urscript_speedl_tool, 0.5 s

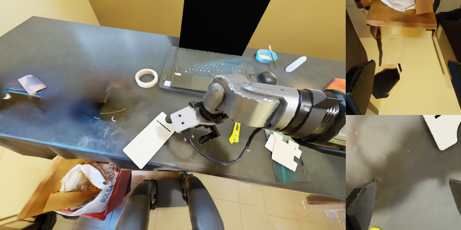R 84 329 117, -13 99 -7, -32 3 95, 78. L -457 342 -76, -33 94 5, -16 -1 -99, 78. Camera 381, 4 89 45, 100 -5 0

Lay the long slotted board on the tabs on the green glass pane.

speedl(in_tool([0.062, 0.040, 0.018, 0.05, -0.12, -0.56]), a=5) # right
rq_move(1) # right
speedl(in_tool([0.000, 0.000, 0.000, 0.00, 0.00, 0.00]), a=5) # left
rq_move(0) # left
